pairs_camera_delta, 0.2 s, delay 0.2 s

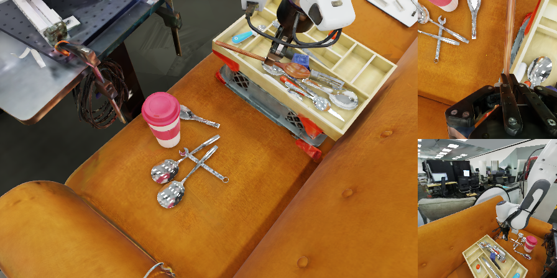R 144 -187 621, -18 39 90, 39 -81 43, 7. Camera 730, -1 -46 -89

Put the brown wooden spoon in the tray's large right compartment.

position x=+85 y=+20 z=+12 rotation rx=+2.5 ry=+1.7 rz=+9.2 grip=-7
